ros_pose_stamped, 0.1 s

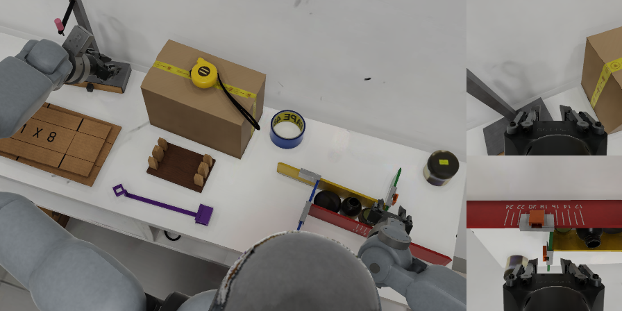R 487 -160 92, 71 -4 -71, 6 100 0, 40. L 596 579 146, 63 -6 -77, -30 -94 -17, 34. Camera -80 18 1300, 42 15 -90, 34 -94 0
right_pose: {position: {x: 0.4873, y: -0.1602, z: 0.0916}, orientation: {x: 0.029, y: 0.924, z: -0.012, w: 0.382}}
right_gripper: {position: 0.0395}
left_pose: {position: {x: 0.5958, y: 0.5789, z: 0.1464}, orientation: {x: -0.926, y: 0.174, z: -0.335, w: 0.031}}
left_gripper: {position: 0.0344}

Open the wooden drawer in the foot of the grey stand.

right_pose: {position: {x: 0.4872, y: -0.1601, z: 0.0916}, orientation: {x: 0.029, y: 0.924, z: -0.012, w: 0.382}}
right_gripper: {position: 0.0401}
left_pose: {position: {x: 0.5852, y: 0.5984, z: 0.1244}, orientation: {x: -0.932, y: 0.135, z: -0.335, w: 0.035}}
left_gripper: {position: 0.0338}
